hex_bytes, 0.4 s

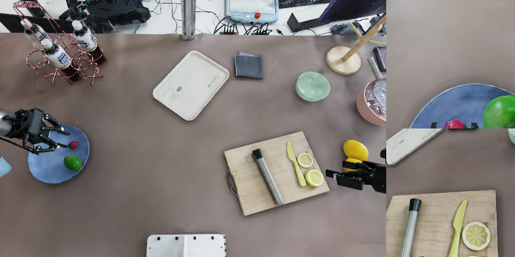R 460 674 116, -45 81 38, 88 32 36, 88. L -455 745 228, 46 89 -1, -1 -1 -100, 43. Camera 816, 1 94 35, 100 -1 0

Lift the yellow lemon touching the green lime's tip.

51FC7A7595916A679201080080080080080080083D
